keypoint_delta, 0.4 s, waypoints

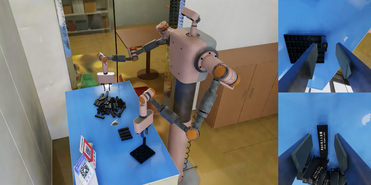R -282 1099 1657, 0 100 0, 100 0 3, 34. L 33 1037 1041, 5 100 6, 69 -7 72, 30. Camera 1141, 0 56 83, 100 0 0

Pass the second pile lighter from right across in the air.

R500500500505500501496500500 L495490493502496513514502516
